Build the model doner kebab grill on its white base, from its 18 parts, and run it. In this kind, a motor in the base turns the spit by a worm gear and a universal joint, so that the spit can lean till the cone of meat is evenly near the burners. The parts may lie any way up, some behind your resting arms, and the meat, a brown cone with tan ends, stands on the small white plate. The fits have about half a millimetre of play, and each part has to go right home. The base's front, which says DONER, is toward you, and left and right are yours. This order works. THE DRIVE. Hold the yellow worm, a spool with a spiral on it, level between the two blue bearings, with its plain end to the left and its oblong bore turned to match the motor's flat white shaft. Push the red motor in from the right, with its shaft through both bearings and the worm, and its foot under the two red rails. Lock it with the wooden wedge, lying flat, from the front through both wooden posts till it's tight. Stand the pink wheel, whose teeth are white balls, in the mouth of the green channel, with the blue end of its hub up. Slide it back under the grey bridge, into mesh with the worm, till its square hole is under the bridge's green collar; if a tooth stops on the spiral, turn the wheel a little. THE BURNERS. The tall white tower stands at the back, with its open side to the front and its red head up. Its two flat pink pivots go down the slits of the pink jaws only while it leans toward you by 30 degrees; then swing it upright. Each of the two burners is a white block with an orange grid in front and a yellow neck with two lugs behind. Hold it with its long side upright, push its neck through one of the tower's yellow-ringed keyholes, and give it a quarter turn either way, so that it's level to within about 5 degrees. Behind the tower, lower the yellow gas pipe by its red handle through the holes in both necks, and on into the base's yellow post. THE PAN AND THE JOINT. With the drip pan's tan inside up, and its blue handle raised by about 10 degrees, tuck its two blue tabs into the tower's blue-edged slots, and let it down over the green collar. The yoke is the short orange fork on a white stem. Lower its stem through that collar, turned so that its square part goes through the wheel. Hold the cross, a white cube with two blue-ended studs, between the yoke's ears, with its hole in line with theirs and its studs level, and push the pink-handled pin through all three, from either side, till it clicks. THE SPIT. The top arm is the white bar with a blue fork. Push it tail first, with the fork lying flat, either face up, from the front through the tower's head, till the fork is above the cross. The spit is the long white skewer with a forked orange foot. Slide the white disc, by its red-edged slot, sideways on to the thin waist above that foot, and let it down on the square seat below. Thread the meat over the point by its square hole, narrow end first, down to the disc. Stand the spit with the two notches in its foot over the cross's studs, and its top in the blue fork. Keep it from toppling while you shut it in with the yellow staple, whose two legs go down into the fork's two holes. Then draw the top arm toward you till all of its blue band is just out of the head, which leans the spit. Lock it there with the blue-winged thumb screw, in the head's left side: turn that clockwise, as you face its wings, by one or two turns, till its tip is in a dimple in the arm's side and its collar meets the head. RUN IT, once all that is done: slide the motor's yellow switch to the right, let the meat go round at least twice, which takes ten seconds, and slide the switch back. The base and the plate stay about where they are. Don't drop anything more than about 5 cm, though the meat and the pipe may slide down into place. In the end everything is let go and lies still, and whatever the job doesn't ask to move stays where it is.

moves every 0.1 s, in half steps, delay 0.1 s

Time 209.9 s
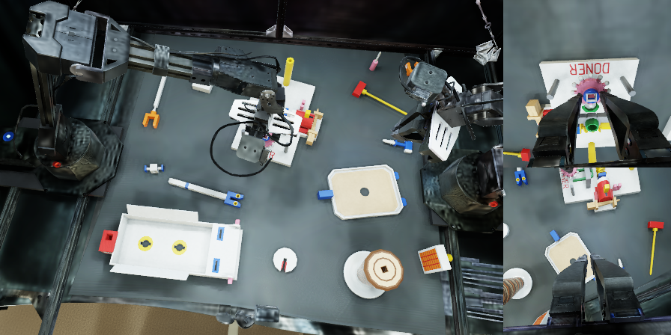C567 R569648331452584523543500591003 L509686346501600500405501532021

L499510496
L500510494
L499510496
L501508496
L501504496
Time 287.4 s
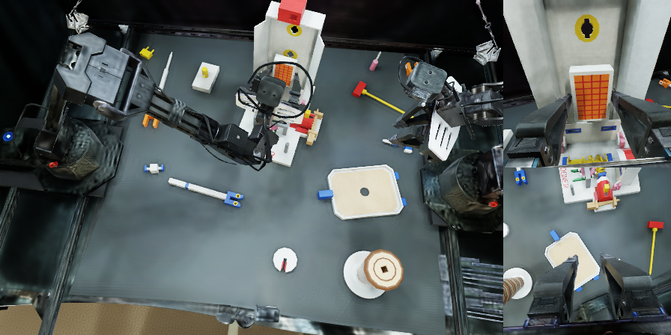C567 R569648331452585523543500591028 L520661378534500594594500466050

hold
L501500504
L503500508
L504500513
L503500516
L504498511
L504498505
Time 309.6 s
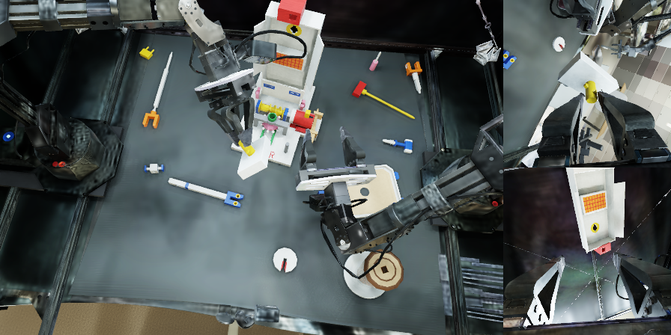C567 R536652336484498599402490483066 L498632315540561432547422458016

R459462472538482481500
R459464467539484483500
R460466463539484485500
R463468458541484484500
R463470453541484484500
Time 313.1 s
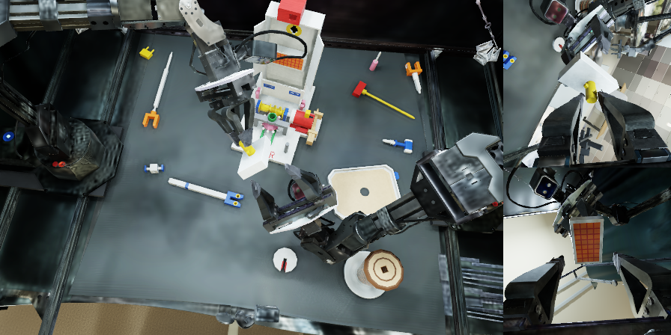C567 R507642307440438550421556475066 L498631315540561432547422458016

hold
R487486511502498499500
R477472525
R470466531
R470466529
R476476516
R482484510
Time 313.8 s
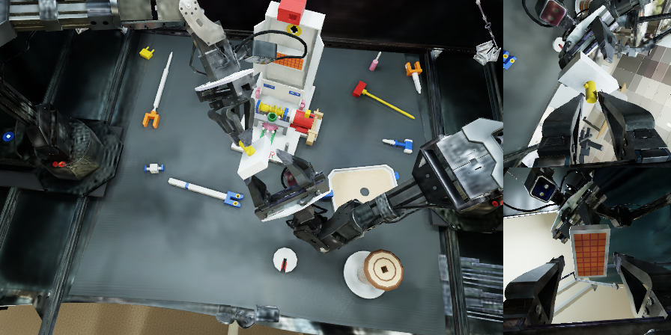C567 R503636312440438550421556475066 L498631315540561432547422458016

R490492501
R496496499
R497498499
hold
R497498497
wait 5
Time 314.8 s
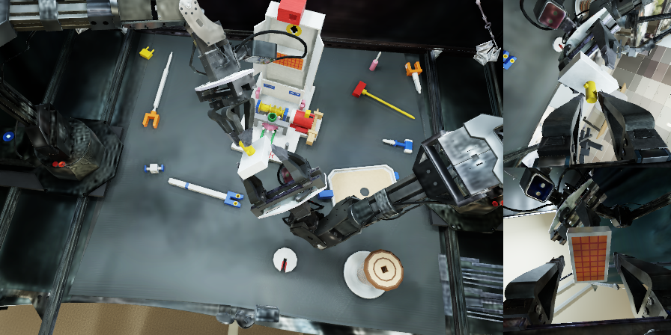C567 R501635313439438549421556475066 L498631315540561432547422458016

hold
R500502500501500497460
R500502500501500497460
R500500500500500500460
R500502500500500500460
R500500500500500500460
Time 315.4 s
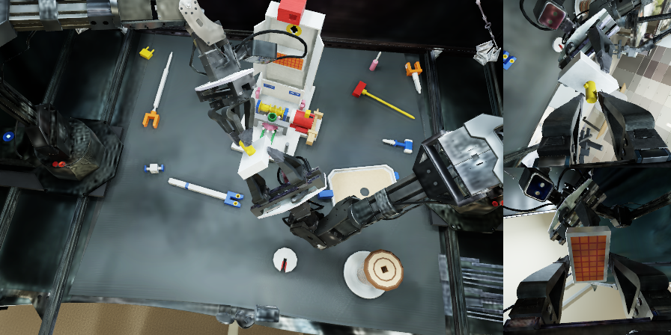C567 R501635313439438549422557475050 L498631315541561432547422458016

R500502500500500500460
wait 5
L498500501500500500514
L501502502500500500513
L500502500501500502510
hold
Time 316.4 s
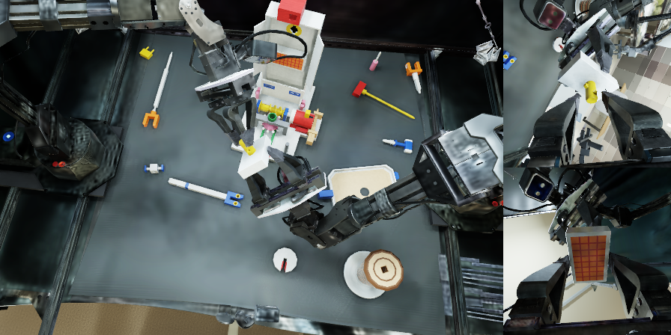C567 R501635313439438549422557475050 L498632315540561432547422458027

hold
hold
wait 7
L495484516
L489472531501500497500
L486468540
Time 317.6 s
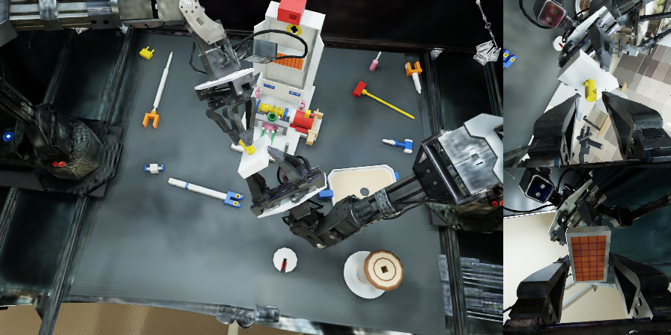C567 R501635313439437549421557475050 L498631315539561431547423458027

L483466544
L483472531
L484478522502498499500
L486482515
L487484513
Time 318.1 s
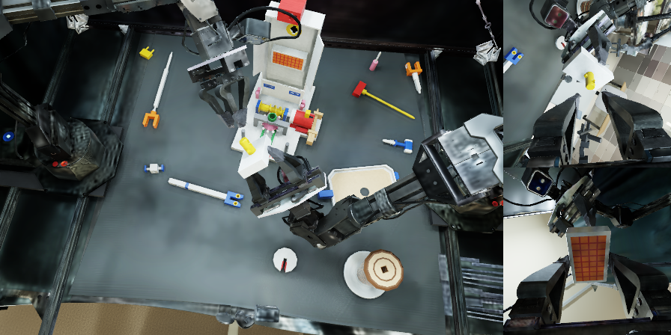C567 R501635313439437549421557475050 L495626321539562432548423458027

L492488513
L494492508
L496494508
L498494507
L497496505
L498496507
L497496505
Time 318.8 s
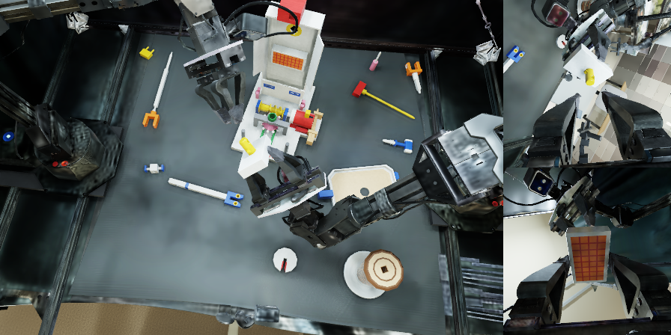C567 R501635313439438549421557475050 L494625322539562432548423458027

hold
hold
hold
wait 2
R499494523493508504490 L479518494511504503500
R499490547486518509490 L461534490523504507500
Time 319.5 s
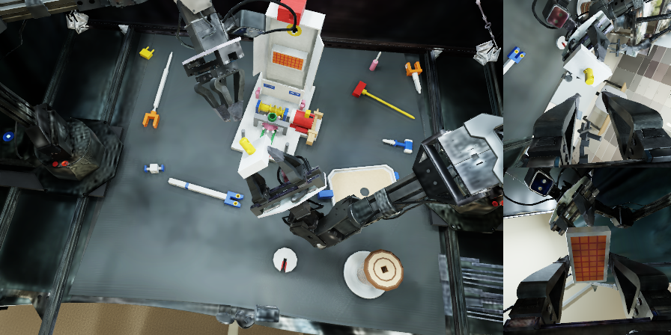C567 R501635314440438550421556475050 L493624323540562433547423457027

R501488571479526513490 L444548489534506508500
R503490583477530514490 L436556486539508508500
R506494589476532516490 L434558497544508504500
R508494588474532517490 L432560506546506504500
R512498587473532520490 L435558513545508502500
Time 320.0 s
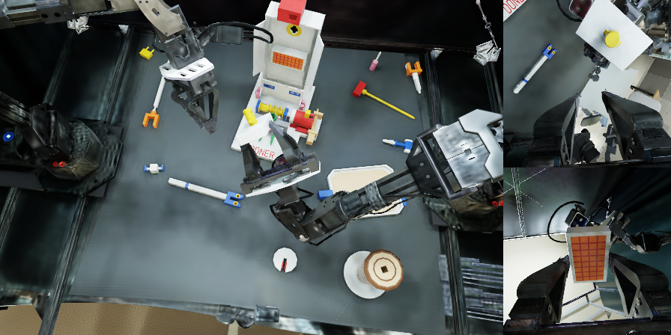C567 R502632328457442569412545483050 L481633323536579451547439436027

R515500583473530520490 L439556518544508500500
R519502582473530520490 L441552524544508498500
R520506580471530520490 L444550529546510497500
R522508573471530520490 L449546532545510496500
R524510572471530520490 L455540536544512494500
